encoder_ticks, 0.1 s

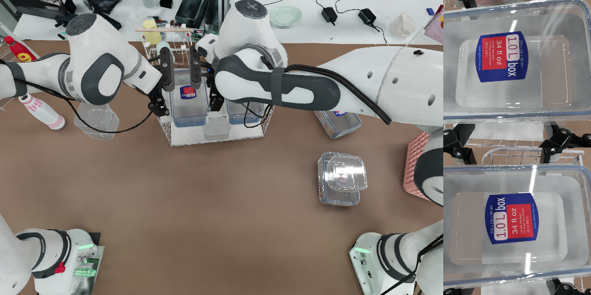R joints 43 26 6 -90 10 131 -55, 473 53 245, 4 32 -95, 99 13 8, 88. L joints -44 -3 9 -132 -16 144 62, 457 184 247, 12 -30 -95, -99 -13 -8, 88. Camera 1 4 909, 40 1 -91, 1 -100 0
2534,2347,2115,1023,2166,3537,1418,88,1546,2009,2155,542,1861,3682,2748,88

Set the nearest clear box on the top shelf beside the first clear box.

2538,2356,2122,1018,2170,3565,1421,88,1540,2022,2150,537,1846,3708,2752,88
